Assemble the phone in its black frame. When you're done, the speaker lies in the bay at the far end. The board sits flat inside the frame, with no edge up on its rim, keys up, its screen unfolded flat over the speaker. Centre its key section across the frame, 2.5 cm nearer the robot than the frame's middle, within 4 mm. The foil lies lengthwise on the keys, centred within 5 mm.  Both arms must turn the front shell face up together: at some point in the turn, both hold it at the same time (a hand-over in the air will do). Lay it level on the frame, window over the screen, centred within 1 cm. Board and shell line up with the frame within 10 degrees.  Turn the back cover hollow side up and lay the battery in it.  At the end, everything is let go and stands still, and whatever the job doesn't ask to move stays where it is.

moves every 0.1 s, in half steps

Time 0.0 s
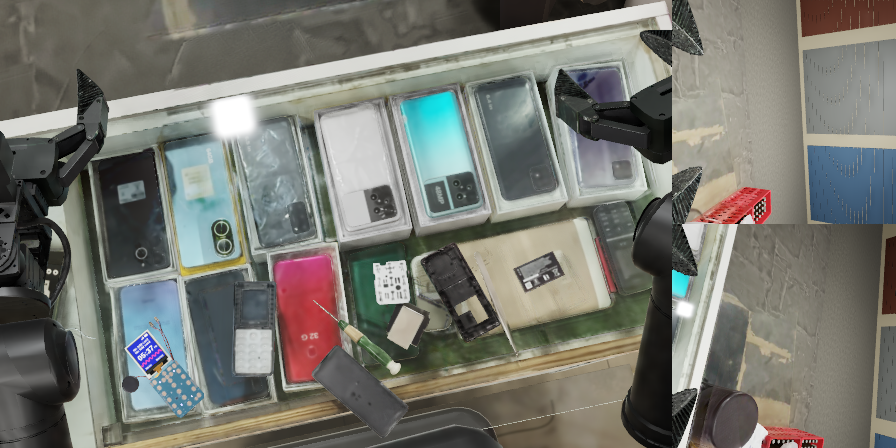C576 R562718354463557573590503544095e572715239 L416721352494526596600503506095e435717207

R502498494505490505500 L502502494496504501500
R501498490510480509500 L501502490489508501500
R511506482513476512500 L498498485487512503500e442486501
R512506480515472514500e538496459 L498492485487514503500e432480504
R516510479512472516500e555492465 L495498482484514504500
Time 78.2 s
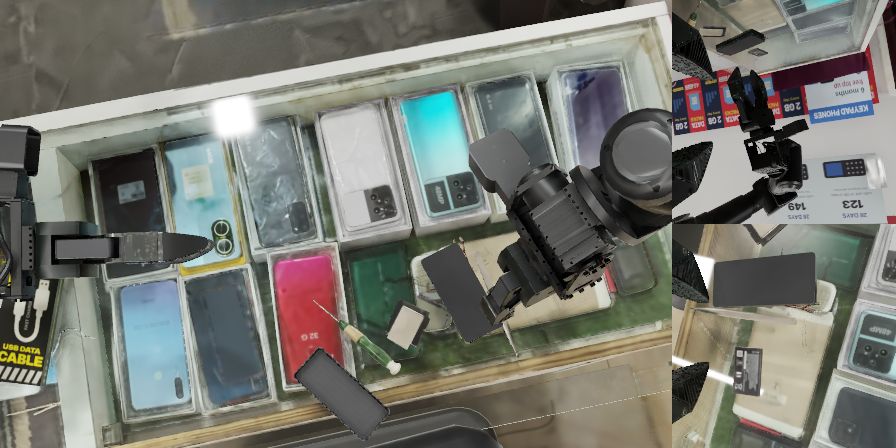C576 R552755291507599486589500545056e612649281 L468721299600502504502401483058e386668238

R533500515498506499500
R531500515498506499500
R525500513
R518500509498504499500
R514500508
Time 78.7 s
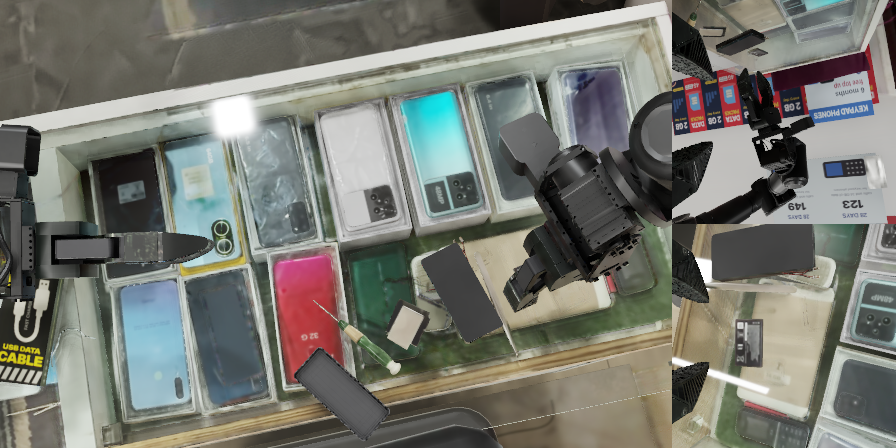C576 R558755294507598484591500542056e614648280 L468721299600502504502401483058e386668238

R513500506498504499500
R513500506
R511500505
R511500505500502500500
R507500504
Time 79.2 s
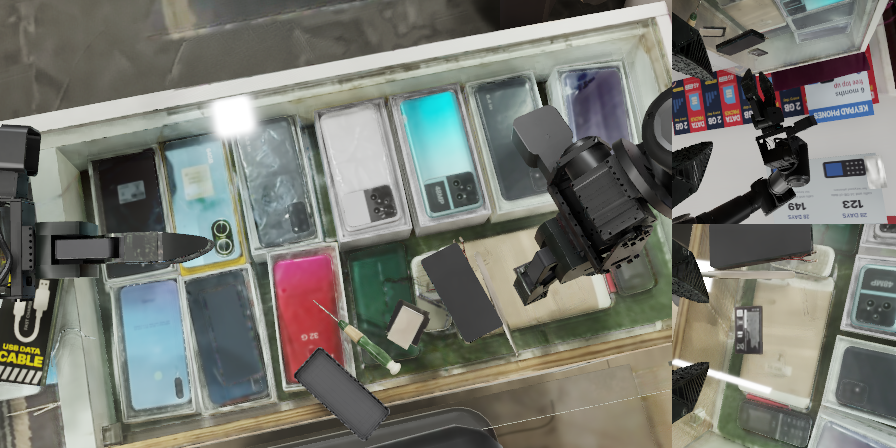C576 R561755296507598483592500540056e615648279 L468721299600502504502401483058e386668238

R504500501
hold
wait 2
R491514510500500500508
R485526519500500500508
R483528518498500499506
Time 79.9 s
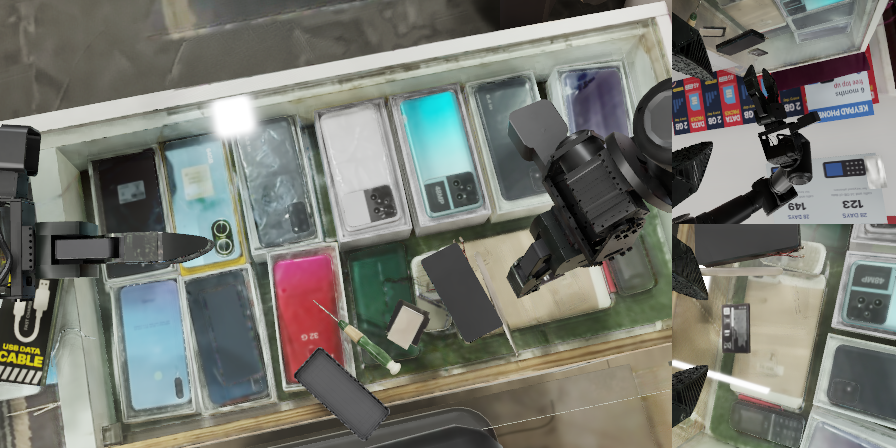C576 R560757298507598484592500539061e613649281 L468721299600502504502401483058e386668238

R486524513
R490522508
R493520502
R496516501
R496514501
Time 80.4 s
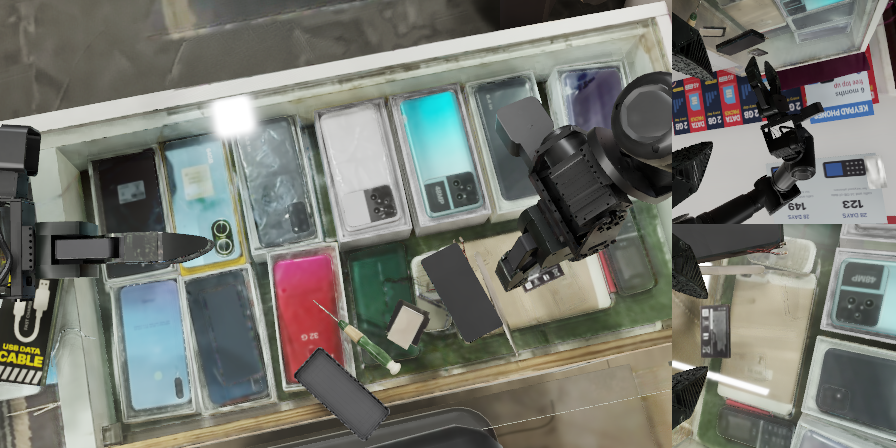C576 R558762300507598483592500539063e609651284 L468721299600502504502401483058e386668238

R496514501
R496516499
R498516499
R499510498
R499504498
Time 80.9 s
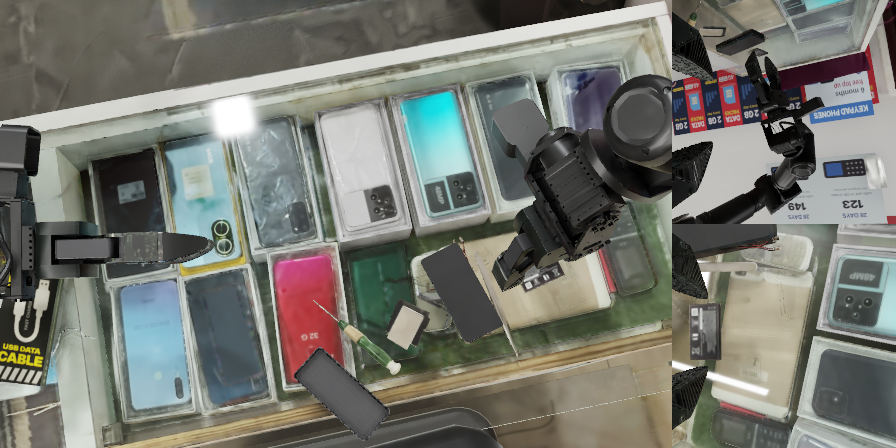C576 R558765301507598483592500539063e608653285 L468721299600502504502401483058e386668238

hold
hold
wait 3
R500500500500498500478
R500500500500498500478
R500500500500500500483
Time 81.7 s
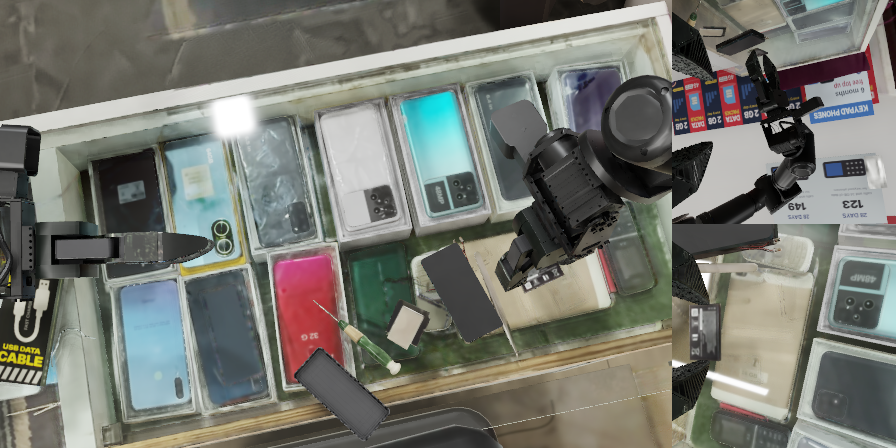C576 R558765301507598483592500540053e608653285 L468721299600502504502401483058e386668238

R500500500500500500490
R500500500500500500490
R500500500500500500490
R497466497
R493430494500504500490
R471436486502516501490
R453458475504526501490
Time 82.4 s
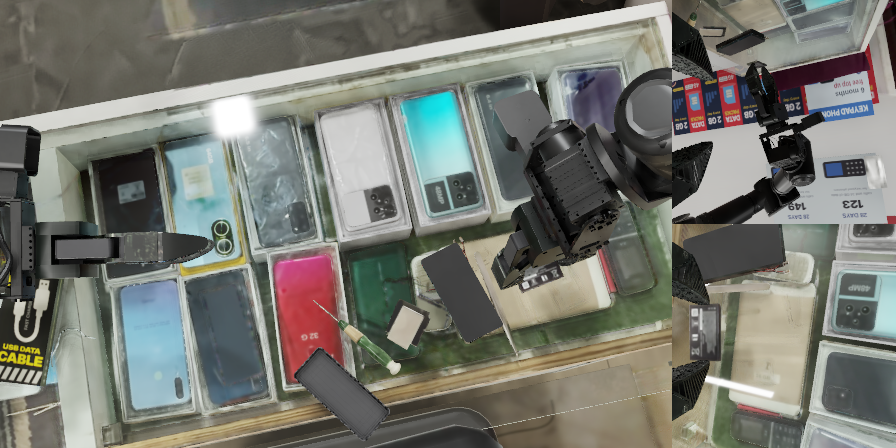C576 R554755298507598483595499532053e611649283 L468721299600502504502401483058e386668238

R457474466499522502490
R457486461499522502490
R449496459502528501490
R458500457498522501490
R458500457498522501490
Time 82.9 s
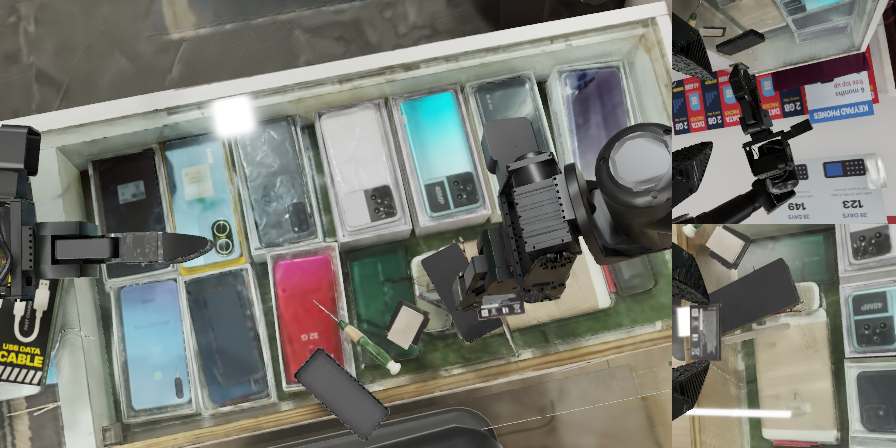C576 R542753289502598482600500509053e612651281 L468721299600502504502401483058e386668238

R447498457500528500490
R454498456498520501490e497526497
R454498456498520501490e494530498
R447502452500530500490
R455500453498522501490
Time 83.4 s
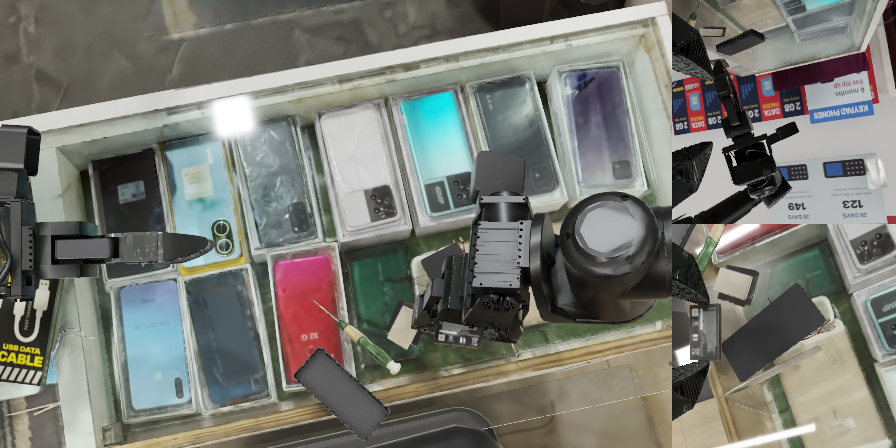C576 R532753281498599483599499485053e611656281 L468721299600502504502401483058e386668238

R453498452498520501490
R446498456499528502490
R452498454498518501490
R452500454498520501490
R444498454499528502490
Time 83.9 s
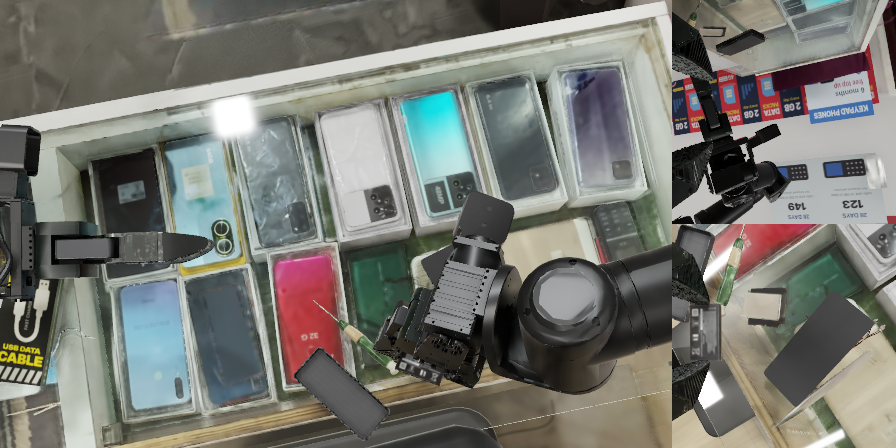C576 R519754271494598484592499460053e603665285 L468721299600502504502401483058e386668238

R450498453498520501490
R450498453498518501490e450554507
R451498460499522502490e443556505
R453498452497520503490
R469498469498510501490
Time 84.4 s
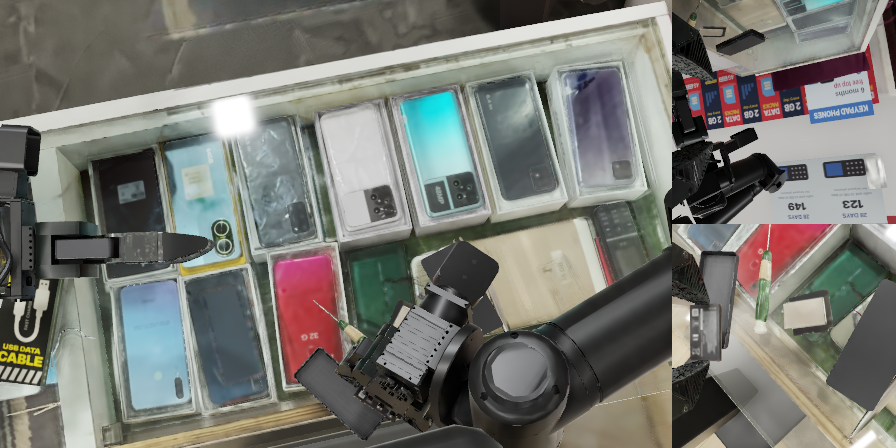C576 R508753262490598485582500443053e590676287 L468721299600502504502401483058e386668238

R474500474498508501490
R477500479500510500490
R477498477499508502490
R480498480499506502490
R485498486500506500490
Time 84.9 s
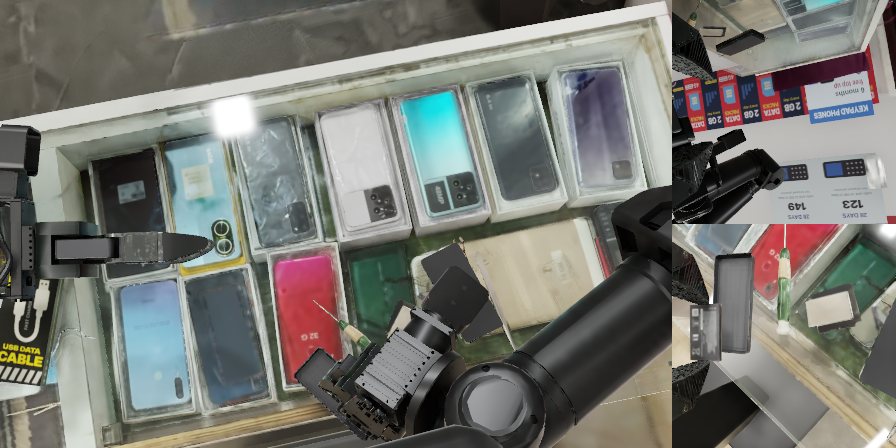C576 R504754258489598486577500436053e582681288 L468721299600502504502401483058e386668238

R485498488500504500490
R487498488499504502490
R489500489499506502490
R489500489
R490498491500502500490
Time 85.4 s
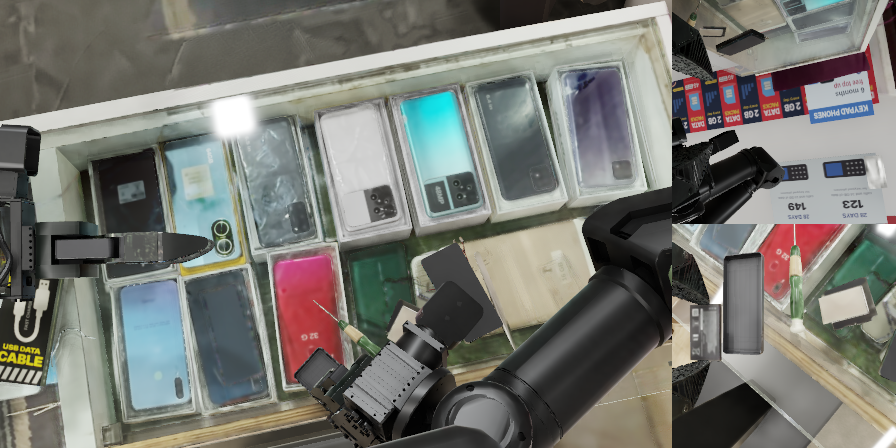C576 R501754255488598486574500433053e577684287 L468721299600502504502401483058e386668238

R495498497
hold
hold
hold
R494512521
R491524535
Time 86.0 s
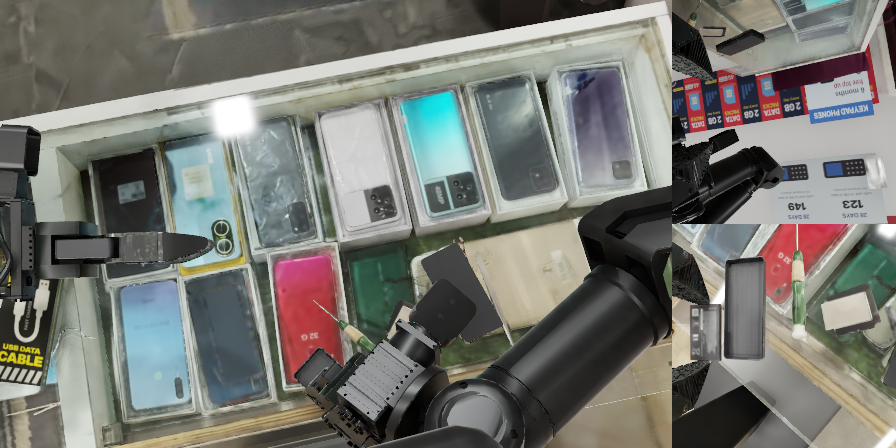C576 R499755257487598487575501433053e577684287 L468721299600502504502401483058e386668238

R494526538
R495522528
R497520520
R499520512
R500518506
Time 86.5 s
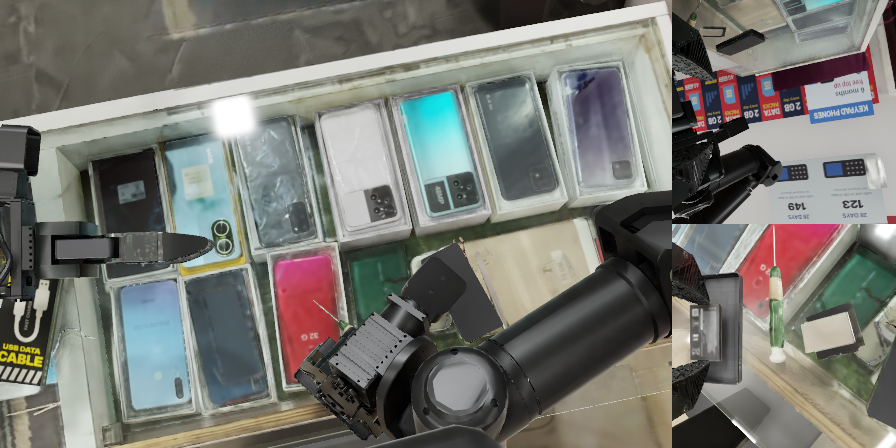C576 R498760263487598487574501433053e579685286 L468721299600502504502401483058e386668238

R501516504
R501514504498502499490
R501512504
R498512506
R499512504
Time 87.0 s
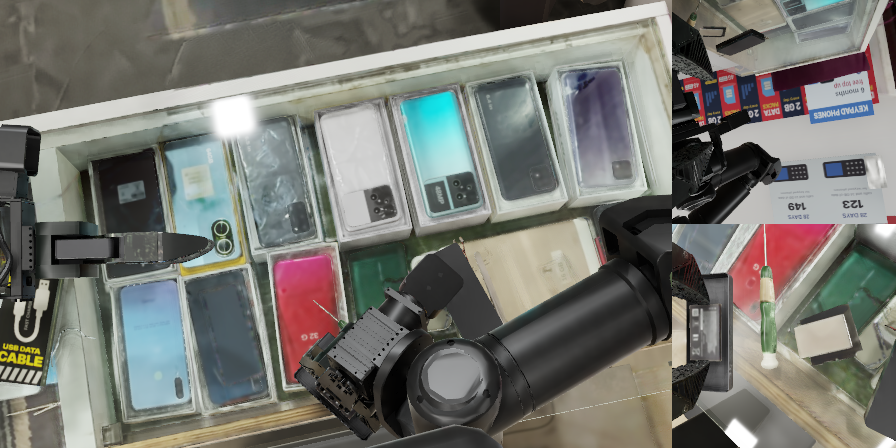C576 R498763264488598486574500432053e580686285 L468721299600502504502401483058e386668238

R499506502
hold
hold
hold
R501502498500502500514
R501502498500500500509
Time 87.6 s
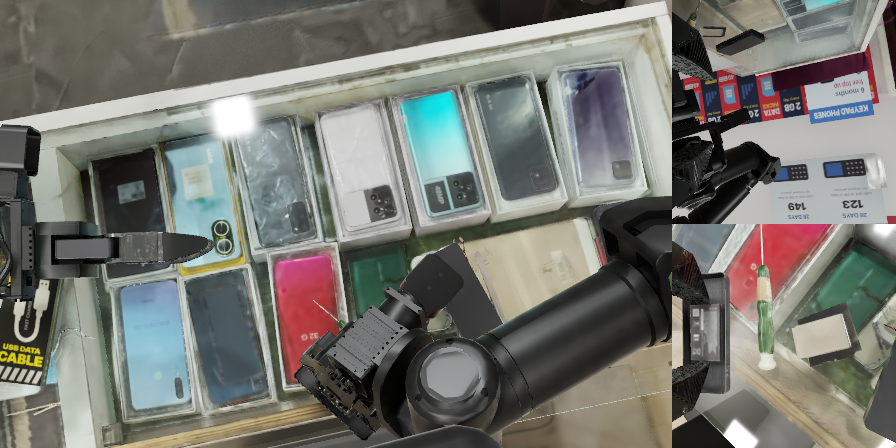C576 R498764264488598486573500432057e580686285 L468721299600502504502401483058e386668238

R501500498500500500506
hold
hold
hold
hold
R500466500
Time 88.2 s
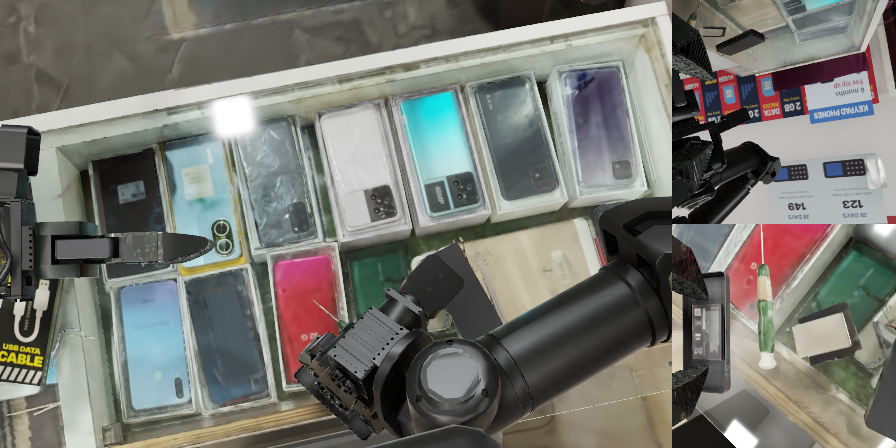C576 R498763264488598486573499432060e580686285 L468721299600502504502401483058e386668238

R500434500
R495408505
R494398507
R492436506
R492478506
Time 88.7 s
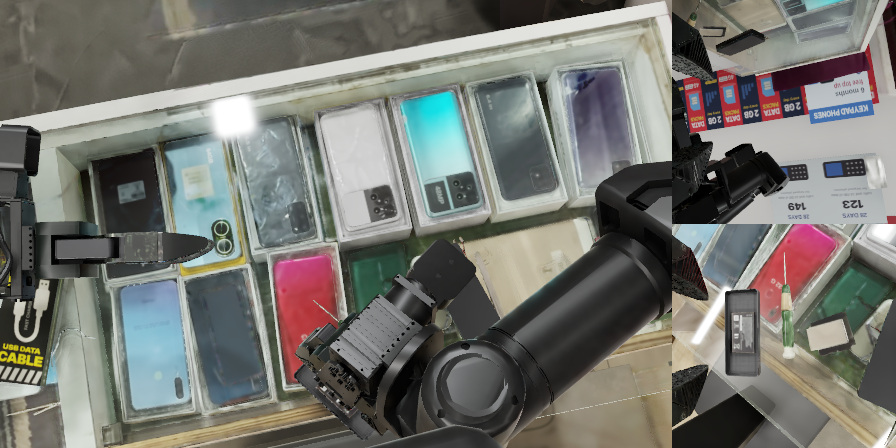C576 R498745264488598486573500432060e577679291 L468721299600502504502401483058e386668238

hold
hold
hold
hold
hold
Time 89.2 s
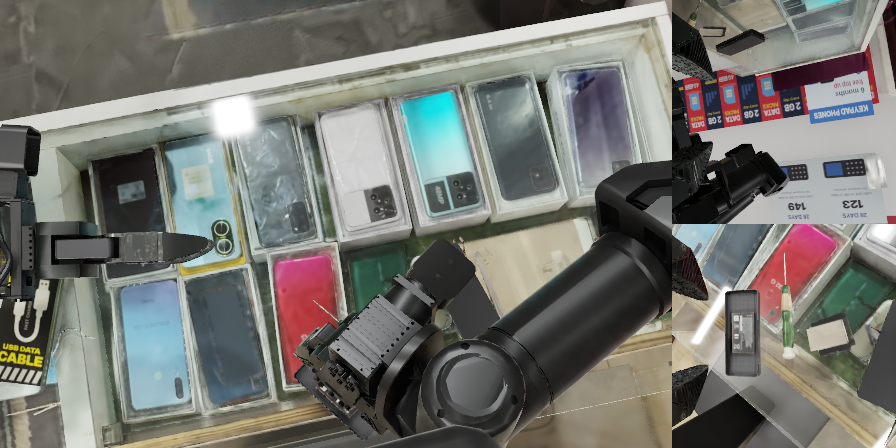C576 R498745264488598486573500432060e577679291 L468721299600502504502401483058e386668238

hold
hold
hold
hold
hold
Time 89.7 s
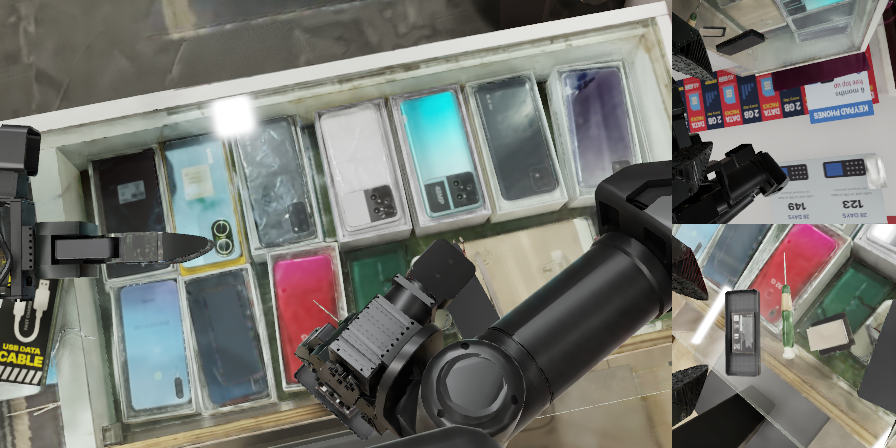C576 R498745264488598486573500432060e577679291 L468721299600502504502401483058e386668238

hold
hold
hold
hold
hold
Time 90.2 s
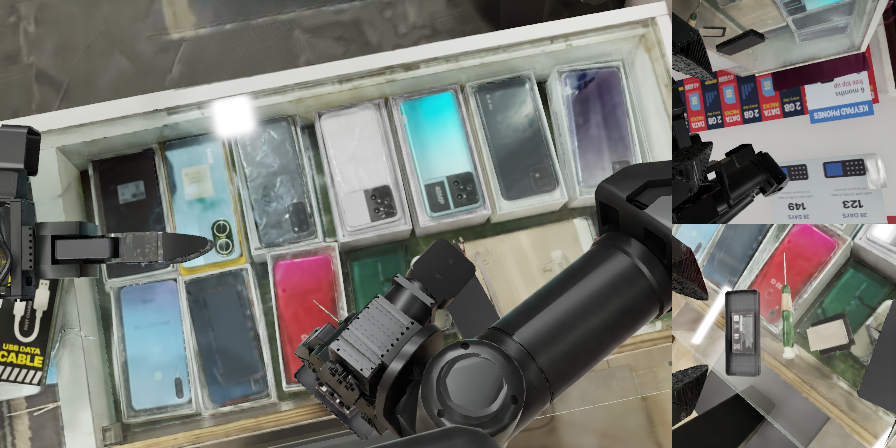C576 R498745264488598486573500432060e577679291 L468721299600502504502401483058e386668238

done
